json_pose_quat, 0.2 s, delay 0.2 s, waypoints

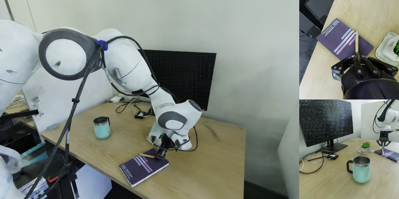R 567 -50 27, -28 36 -89, 79 62 0, 10. Camera 209 -501 600, 53 74 -41, 81 -59 -2
{"arm": {"position": [0.567, -0.050, 0.027], "rotation": [0.209, -0.424, -0.875, -0.104], "gripper": 0.010}}

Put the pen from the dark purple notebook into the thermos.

{"arm": {"position": [0.565, -0.036, 0.077], "rotation": [0.209, -0.425, -0.875, -0.102], "gripper": 0.000}}
